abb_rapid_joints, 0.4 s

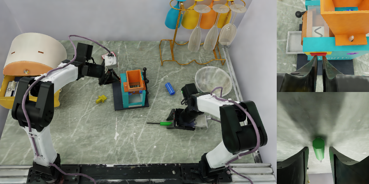R joints 12 91 40 -37 -14 106, 224 -181 12, 0 25 -97, -100 6 2, 34. L joints -17 110 75 -17 57 47, 391 59 127, 10 -91 -41, -99 -10 -1, 7. Camera -180 3 960, 52 -4 -85, -2 -100 3
T_ROB_R: MoveAbsJ [12.4,90.7,39.8,-36.7,-14.1,105.9], vmax, fine, tool0;
T_ROB_R: g_MoveTo 34.4;
T_ROB_L: MoveAbsJ [-16.7,109.9,75.0,-16.6,56.7,47.2], vmax, fine, tool0;
T_ROB_L: g_MoveTo 7.0;

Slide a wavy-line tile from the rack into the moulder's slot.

T_ROB_R: MoveAbsJ [12.3,90.7,40.0,-36.7,-14.2,105.7], vmax, fine, tool0;
T_ROB_R: g_MoveTo 33.8;
T_ROB_L: MoveAbsJ [-17.8,110.5,74.9,-14.3,55.1,45.4], vmax, fine, tool0;
T_ROB_L: g_MoveTo 6.7;
